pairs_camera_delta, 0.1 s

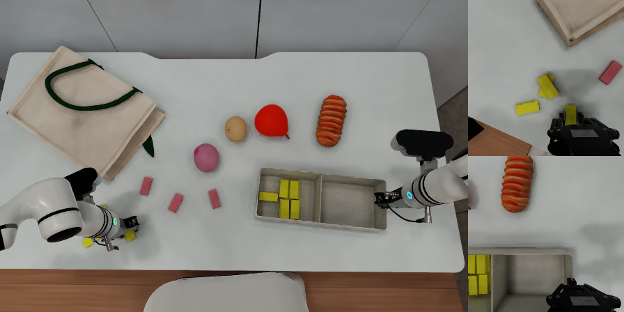R 347 112 773, 2 30 95, 99 10 -5, 2. L -258 181 813, 1 30 96, 91 -41 11, 32. Camera 841, -1 -30 -96

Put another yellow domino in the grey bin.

R: position x=+0 y=+0 z=+0 grip=-2 | L: position x=+0 y=+0 z=+0 rotation rx=+0.0 ry=+0.1 rz=+0.1 grip=-4
